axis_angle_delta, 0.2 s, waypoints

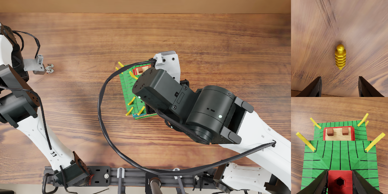R 218 -9 335, 64 22 -73, 23 -97 -9, 24. L 351 531 74, -18 32 -93, -88 -47 1, 40. Camera -7 14 837, 36 2 -93, 2 -100 -1

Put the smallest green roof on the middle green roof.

right position: 3.2 0.9 0.4; rotation: 0.48 -0.22 0.85 2.2; gripper: 0.0
left position: 0.0 0.0 0.0; gripper: 4.0
